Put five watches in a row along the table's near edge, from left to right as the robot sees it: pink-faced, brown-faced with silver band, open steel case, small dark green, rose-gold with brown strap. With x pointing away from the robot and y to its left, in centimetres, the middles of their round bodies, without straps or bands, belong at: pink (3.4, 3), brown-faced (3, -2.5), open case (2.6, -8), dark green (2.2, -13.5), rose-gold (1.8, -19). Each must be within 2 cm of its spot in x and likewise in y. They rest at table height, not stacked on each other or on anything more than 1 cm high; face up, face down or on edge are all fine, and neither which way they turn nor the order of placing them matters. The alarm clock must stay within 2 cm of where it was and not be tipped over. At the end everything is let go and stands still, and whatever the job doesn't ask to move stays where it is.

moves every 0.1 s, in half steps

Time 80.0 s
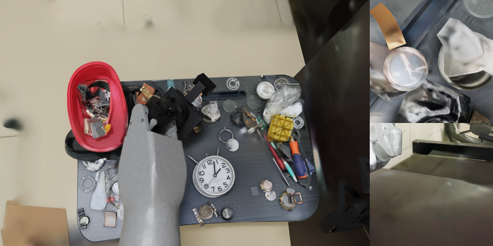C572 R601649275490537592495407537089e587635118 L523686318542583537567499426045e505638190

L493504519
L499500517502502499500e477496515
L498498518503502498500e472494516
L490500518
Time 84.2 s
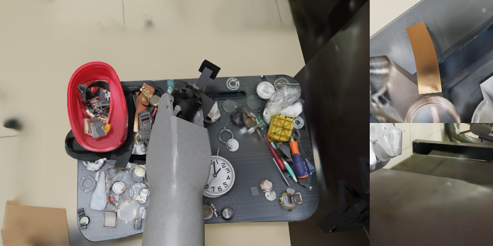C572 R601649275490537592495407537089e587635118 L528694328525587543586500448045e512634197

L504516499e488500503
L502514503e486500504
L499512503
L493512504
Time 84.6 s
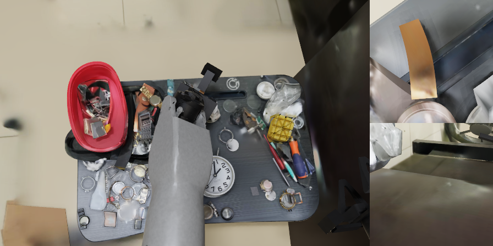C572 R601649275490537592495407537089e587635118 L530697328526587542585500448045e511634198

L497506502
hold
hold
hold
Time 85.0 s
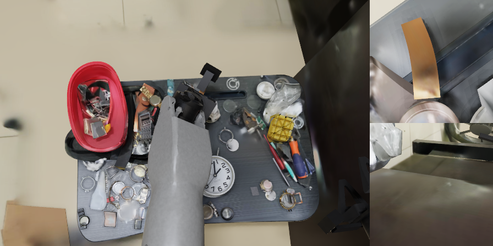C572 R601649275490537592495407537089e587635118 L529697328526587542585500448045e511634198

L498502501500500500460
L498502501500500500460
L500500500499500498468
L500500500499500498468
L499502498500500500468
L499452498
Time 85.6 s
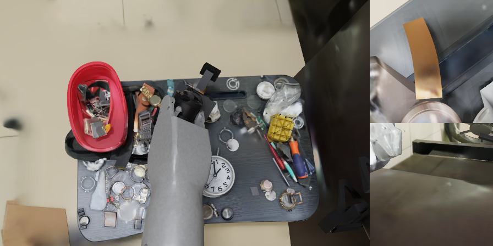C572 R601649275490537592495407537089e587635118 L529696328526587542586499448033e511634198

L497404499
L494422506
L495466510
hold
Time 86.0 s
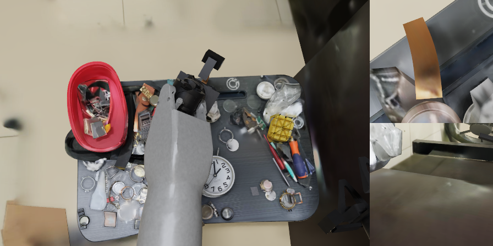C572 R601649275490537592495407537089e587635118 L529684330527586543586500448033e509634198

L499506496
hold
hold
L501496502
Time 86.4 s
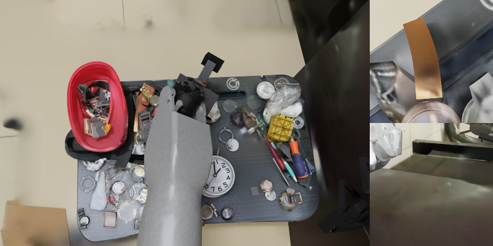C572 R601649275490537592495407537089e587635118 L529685329526587543586500448033e509635197

hold
L516492477500512500490
L533484452500524500490
L526488452500522500490
L517498449500520500490
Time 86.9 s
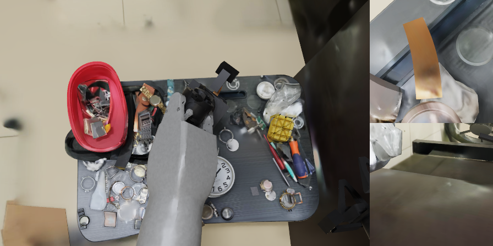C572 R601649275490537592495407537089e587635118 L535682321532586539577499437033e504637192

L525496443500524500490
L520494451500522500490
L527496449500522500490
L531494444501526502490e493512467
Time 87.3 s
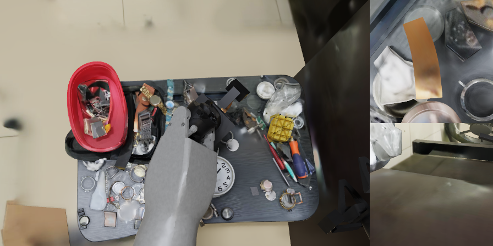C572 R601649275490537592495407537089e587635118 L540682311537587533566500425033e498640187

L530492452503524501490e502510470
L534500449499522498490
L540500441499526498490
L532498450500524500490
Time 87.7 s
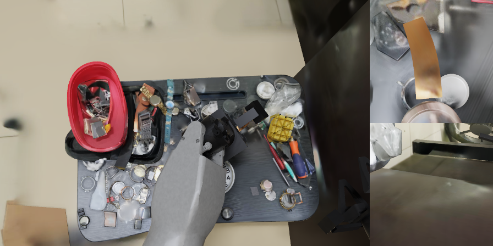C572 R601649275490537592495407537089e587635118 L549681300543587525551500414033e497641182

L526500452500522500490e500508474
L529500445500526500490e502508470
L531500449501522497490
L536500445501522497490
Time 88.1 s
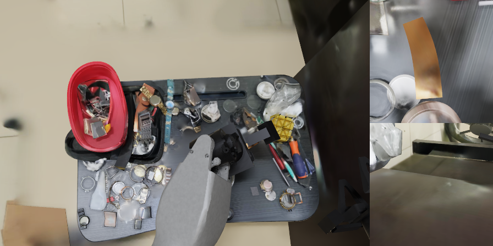C572 R601649275490537592495407537089e587635118 L554681290546587519537501407033e495643177

L538498442500526500490
L529498450500522500490
L526500452500522500490
L532500443499526498490
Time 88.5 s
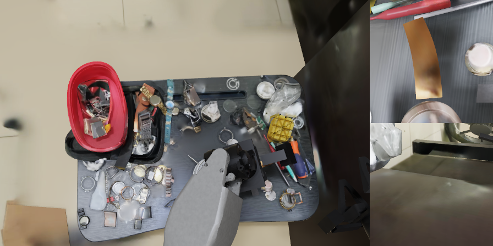C572 R601649275490537592495407537089e587635118 L561681280549587510520501402033e493643174

L528500451500522500490e497504485
L529500450500522500490e500504486
L538500442499528498490
L535496448499524498490
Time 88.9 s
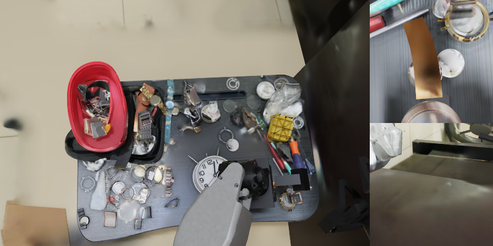C572 R601649275490537592495407537089e587635118 L568682269550587501502500400033e492644171

L532504453500516500490
L534512447500512500490
L530518447500510500490
L525540455499506498490
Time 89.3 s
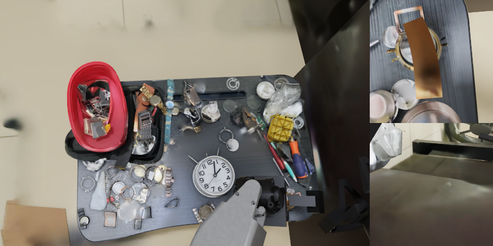C572 R601649275490537592495407537089e587635118 L574684259550587497494501400033e492645167

L516552473
L510554479
L509540485
L507530493
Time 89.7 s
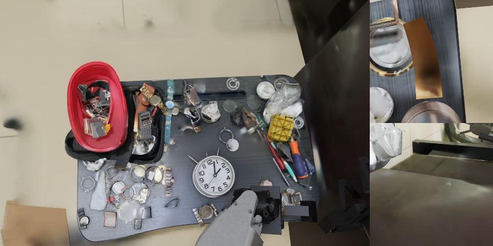C572 R601649275490537592495407537089e587635118 L575694255549587497494500400033e493645164

L506524498
L506520498
L504518499
L504514499
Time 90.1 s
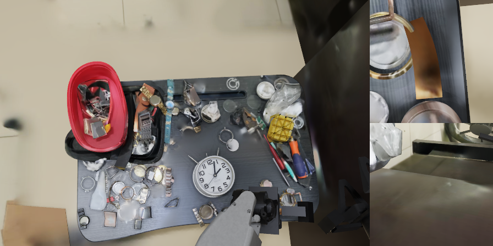C572 R601649275490537592495407537089e587635118 L575699256549587497494501400033e494645163

L504512499
L504512499
L504512499
L503510498
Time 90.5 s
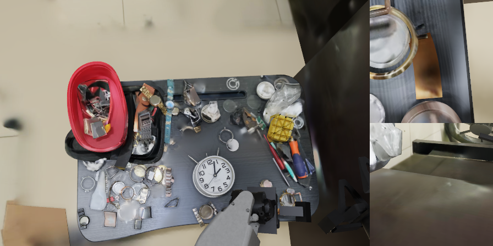C572 R601649275490537592495407537089e587635118 L575701256549587498493501400033e495645163

L503504498
L506500498
L506498498
L504496499
L504496499
L504498499
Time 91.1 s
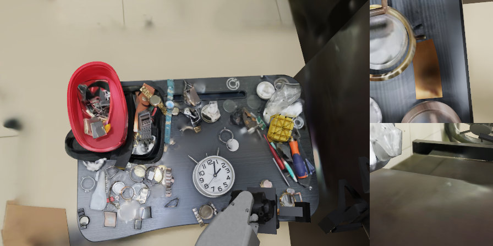C572 R601649275490537592495407537089e587635118 L576702256549587497493501400033e495645163

hold
hold
hold
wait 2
L500500500500500500514
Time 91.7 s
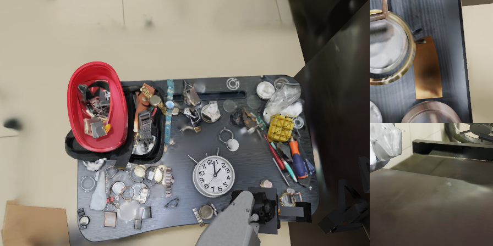C572 R601649275490537592495407537089e587635118 L576702255550587497493501400033e495645163

L500500500500500500510
L500500500500500500509
hold
hold
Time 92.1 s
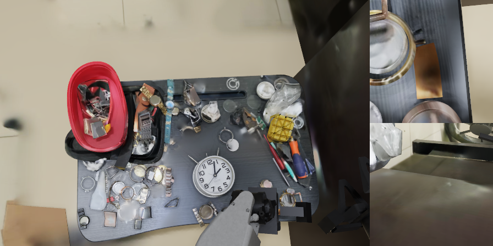C572 R601649275490537592495407537089e587635118 L576702255550587497493500400041e495645163

hold
L498474501500502500500
L498446504498504501500
L495444518501516504500
L493458533505528508500
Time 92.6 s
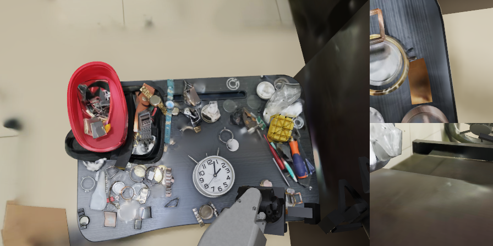C572 R601649275490537592495407537089e587635118 L577694255549587491485499401041e494645167

L485474550508532512500
L482484557506530513500
L483492554505532511500
L486494552505532511500
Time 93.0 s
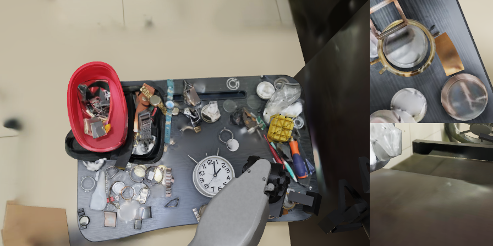C572 R601649275490537592495407537089e587635118 L574692263539590484462500407041e492641182

L487498549507528510500e489472579
L492496543505524508500e488472570
L491496537504520507500
L489498527502510503500
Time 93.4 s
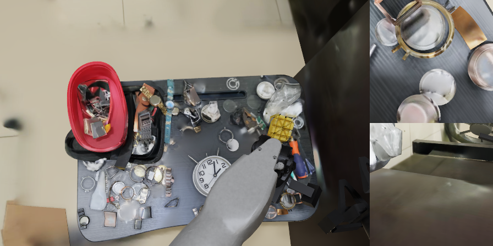C572 R601649275490537592495407537089e587635118 L574691270533593481448501415041e492637194

L492500517502508503500
L494502513502510503500
L493504514501512504500e488482536
L493500519501512504500e486478540
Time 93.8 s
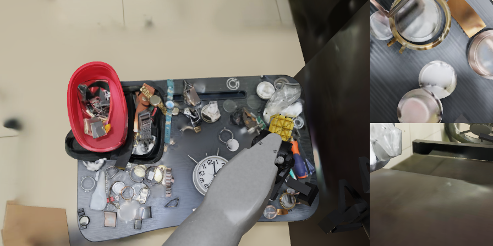C572 R601649275490537592495407537089e587635118 L574693271529593478441499419041e491635198

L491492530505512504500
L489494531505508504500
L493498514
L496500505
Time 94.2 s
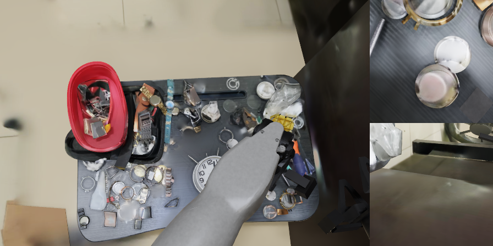C572 R601649275490537592495407537089e587635118 L572692276527594479438500422041e490632202

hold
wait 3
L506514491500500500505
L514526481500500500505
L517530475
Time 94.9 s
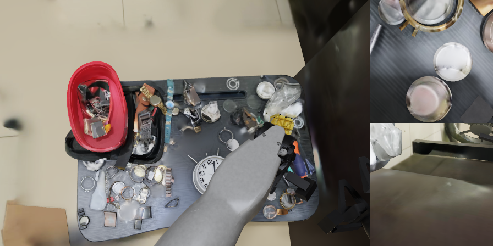C572 R601649275490537592495407537089e587635118 L574694274527594479437501422044e491633202

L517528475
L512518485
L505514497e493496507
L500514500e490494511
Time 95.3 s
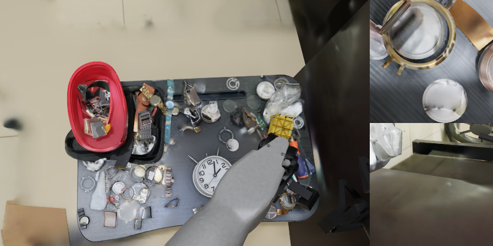C572 R601649275490537592495407537089e587635118 L577699269527594478436500423044e492634200

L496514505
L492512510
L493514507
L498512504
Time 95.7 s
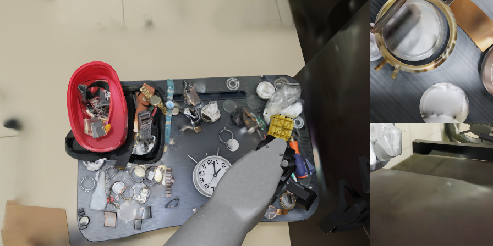C572 R601649275490537592495407537089e587635118 L577701270527594478437500423044e492633201

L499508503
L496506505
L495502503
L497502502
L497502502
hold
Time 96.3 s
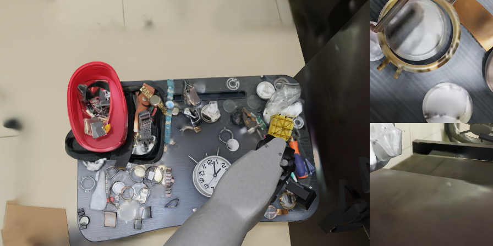C572 R601649275490537592495407537089e587635118 L577702270527594478437500422044e492633201

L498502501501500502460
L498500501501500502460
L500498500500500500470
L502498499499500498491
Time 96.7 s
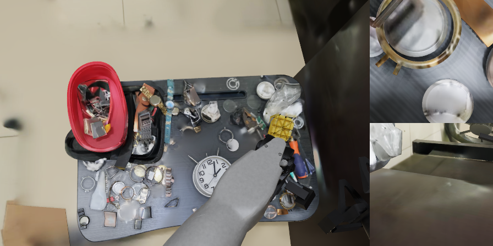C572 R601649275490537592495407537089e587635118 L576702270526594479437500422000e492633201

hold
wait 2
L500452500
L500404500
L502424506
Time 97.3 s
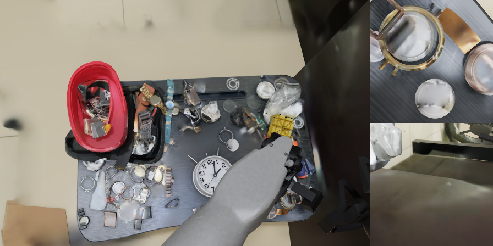C572 R601649275490537592495407537089e587635118 L577692269527594477436499423000e490633201

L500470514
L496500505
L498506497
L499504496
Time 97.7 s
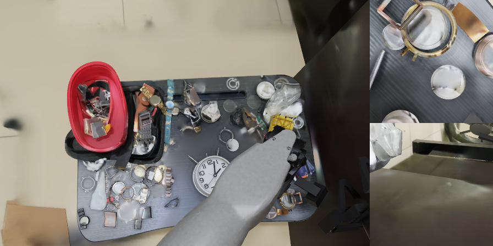C572 R601649275490537592495407537089e587635118 L576689272527594479437501423000e489632202

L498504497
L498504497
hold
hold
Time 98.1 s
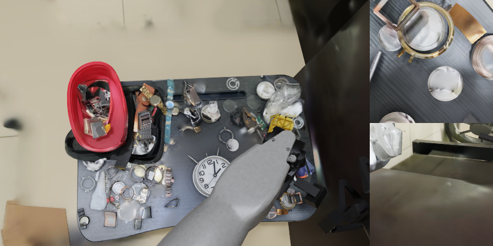C572 R601649275490537592495407537089e587635118 L576689271527594479437501423000e489632202

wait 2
L494502513500488500540
L490506525500476500540
L490506518500482500537
L492504517500486500517
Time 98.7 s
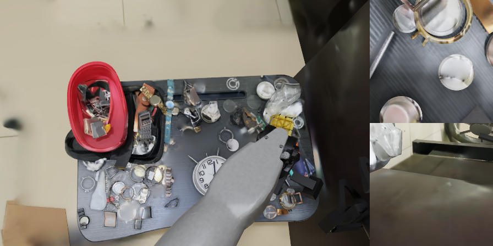C572 R601649275490537592495407537089e587635118 L575691274529594482446500416043e489633201

L493504519500484500505e492496505
L493502519500482500500e492496505
L490500514500490500500
L491500515503492501500
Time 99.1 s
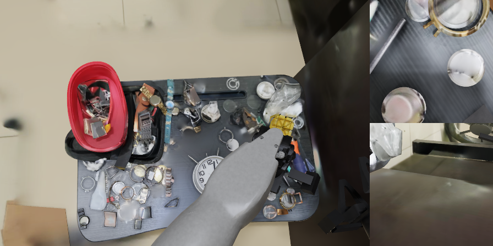C572 R601649275490537592495407537089e587635118 L574692276531594484454500411045e488633201

L495498518502488499500
L493500519500486500500
L494500516500488500500
L496502512500490500500
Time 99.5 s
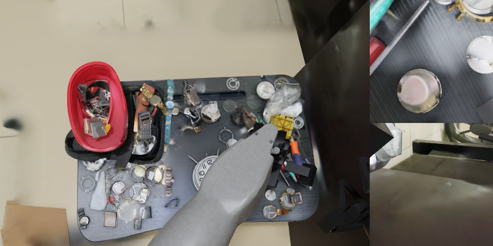C572 R601649275490537592495407537089e587635118 L572692280532594487462500407045e488633201

L497500507
hold
hold
hold
L514512500500498500500
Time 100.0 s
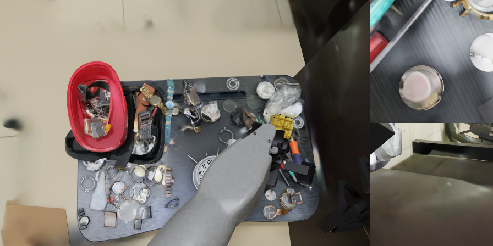C572 R601649275490537592495407537089e587635118 L572692280532594488464500407045e489633201

L525524498500496500500
L531528492499496498500
L530522490499496498500
L517514494
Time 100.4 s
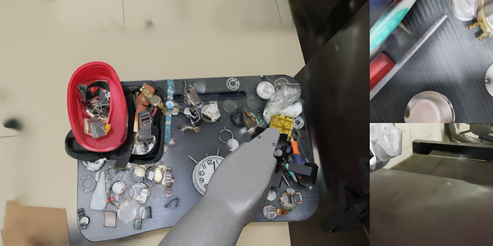C572 R601649275490537592495407537089e587635118 L576697280533594489467501406045e492633200

L506512498
L503514501
L501516502
L502516499
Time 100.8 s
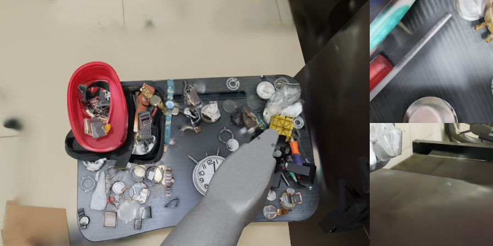C572 R601649275490537592495407537089e587635118 L576700280533594489468500405045e494634200

L503514498
L503514498
L503510498
L503504498
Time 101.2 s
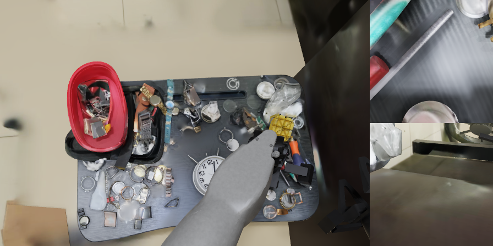C572 R601649275490537592495407537089e587635118 L576702280532594489468500405045e494634200

L503500498
L503500498
L503500498
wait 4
L500500500500500500460
L500500500500500500460
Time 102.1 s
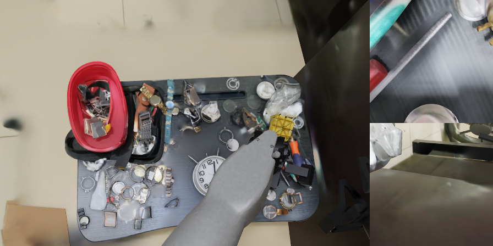C572 R601649275490537592495407537089e587635118 L577702280533594489468500405032e494634200

L500500500500500500469
L500500500500500500469
L500500500500500500469
L500452500
L502404499
L502424503
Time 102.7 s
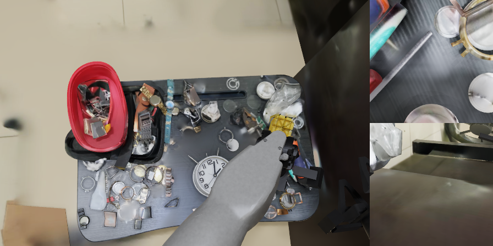C572 R601649275490537592495407537089e587635118 L578692277533594488466499406032e492634200

L499468513
L493498507
L491504501
L496502501
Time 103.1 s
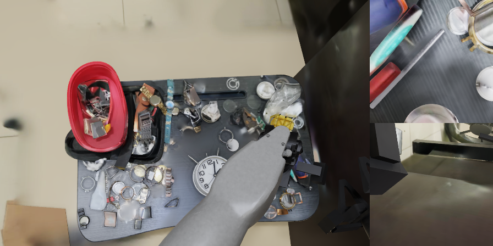C572 R601649275490537592495407537089e587635118 L578690279533594489467501406032e491633201

hold
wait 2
L481478493
L460458483
L439468475500502500490
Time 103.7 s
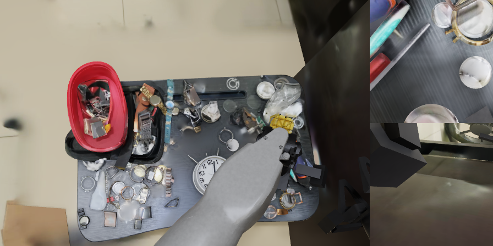C572 R601649275490537592495407537089e587635118 L574685277533594489466501406032e486633199

L425490477
L423504469
L448506474
L450502475500502500490e444494484
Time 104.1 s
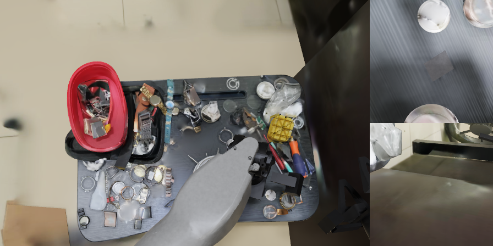C572 R601649275490537592495407537089e587635118 L560685272532594489467500406032e474634194

L448496474e437490484
L430494474502504499490
L441502486
L443504482
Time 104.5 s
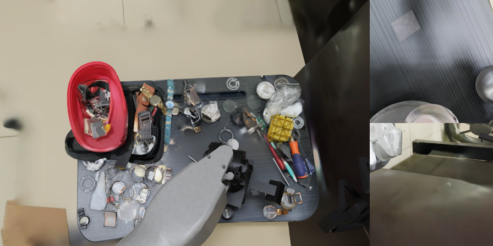C572 R601649275490537592495407537089e587635118 L549684268532594489466500406032e463632190

L444502472
L437500465500504500490
L447504477e447484482
L443504482e446482483
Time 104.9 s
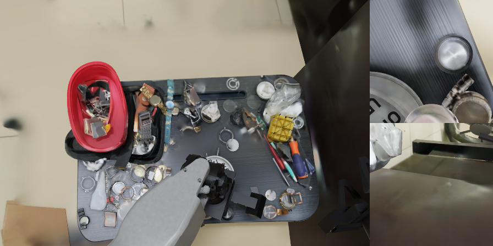C572 R601649275490537592495407537089e587635118 L539686262532594488465500406032e454631184

L436502479
L432502473
L451506477
L456528476498502501490
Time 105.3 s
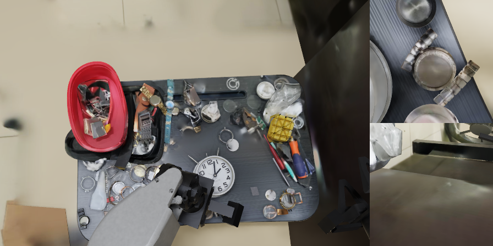C572 R601649275490537592495407537089e587635118 L527686258531594488464500407032e445628179

L459538481
L461542480499502498490
L465536482
L477532491
